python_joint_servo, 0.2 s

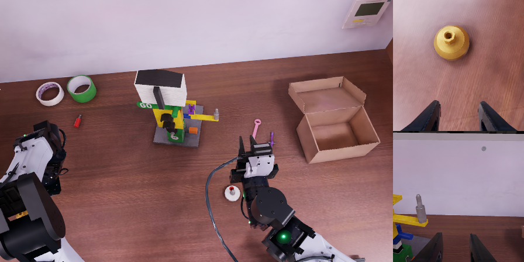R joints 40 51 22 31 40 -1, 298 -132 277, 100 2 2, 2 -100 1, 24. L joints 17 113 77 -60 -35 -91, 289 444 71, -26 52 -82, 95 31 -10, 32. Camera -1 1 919, 47 -3 -88, -9 -100 -2
right.servo_j([0.701, 0.897, 0.377, 0.548, 0.693, -0.024])
right.gripper.move(0.024)
left.servo_j([0.294, 1.977, 1.349, -1.052, -0.618, -1.582])
left.gripper.move(0.032)

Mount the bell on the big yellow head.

right.servo_j([0.694, 0.887, 0.360, 0.557, 0.699, -0.020])
left.servo_j([0.341, 1.973, 1.274, -0.976, -0.792, -1.719])
left.gripper.move(0.033)
